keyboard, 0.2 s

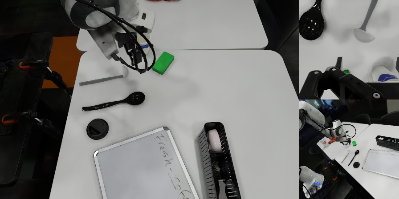R -86 549 465, -5 99 10, -55 -11 83, 88. Camera 682, -1 89 46, 100 1 0

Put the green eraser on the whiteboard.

> d42 f10 w1 i6 q8 l10
